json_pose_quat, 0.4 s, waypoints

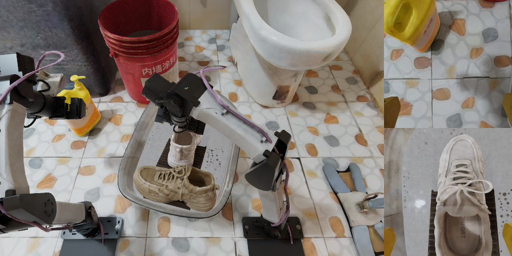R 267 -3 261, 41 3 -91, -22 -97 -13, 94. L 277 355 306, 48 1 -87, 1 -100 0, 94. Camera -159 -40 856, 56 1 -83, 0 -100 -1
{"right": {"position": [0.267, -0.003, 0.261], "rotation": [0.042, -0.969, 0.123, -0.209], "gripper": 0.094}, "left": {"position": [0.277, 0.355, 0.306], "rotation": [0.003, -0.968, -0.004, -0.250], "gripper": 0.094}}

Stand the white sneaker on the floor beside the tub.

{"right": {"position": [0.257, -0.004, 0.208], "rotation": [0.014, -0.987, 0.129, -0.091]}}
